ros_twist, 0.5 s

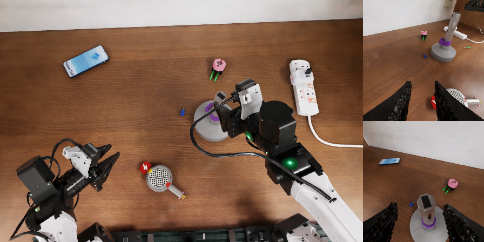R 337 -97 232, 79 45 -41, 45 -89 -10, 57. L 231 207 176, 67 -67 -32, -68 -73 10, 33. Camera 33 24 906, 35 0 -94, -4 -100 -1

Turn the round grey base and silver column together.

right_twist: {linear: {x: -0.002, y: 0.026, z: -0.026}, angular: {x: -0.03, y: 0.15, z: -0.58}}
right_gripper: {position: 0.056}
left_twist: {linear: {x: 0.000, y: 0.006, z: -0.005}, angular: {x: 0.00, y: -0.01, z: -0.01}}
left_gripper: {position: 0.034}
